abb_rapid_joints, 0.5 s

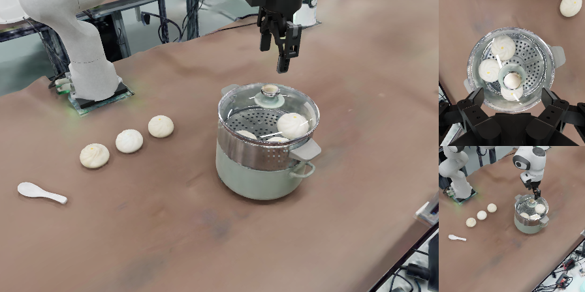R joints 10 16 13 -90 -5 106 89, 603 231 360, 2 -2 -100, -94 34 -2, 85. Camera 1017 -219 718, -55 42 -72, 59 80 1
MoveAbsJ [10.4,15.6,12.6,-90.2,-4.7,105.8,88.6], vmax, fine, tool0;
g_MoveTo 84.9;

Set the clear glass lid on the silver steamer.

MoveAbsJ [10.4,17.5,12.7,-88.6,-4.0,105.5,88.1], vmax, fine, tool0;
g_MoveTo 85.0;
